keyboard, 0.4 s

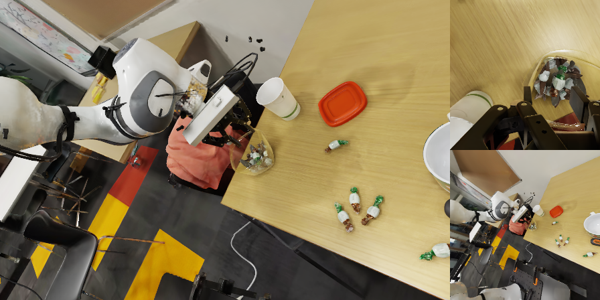R -360 473 489, 2 100 1, -91 2 -42, 46. Camera 604, -53 60 60, 74 67 0

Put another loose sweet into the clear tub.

> d50 f10 s12 q16 z4
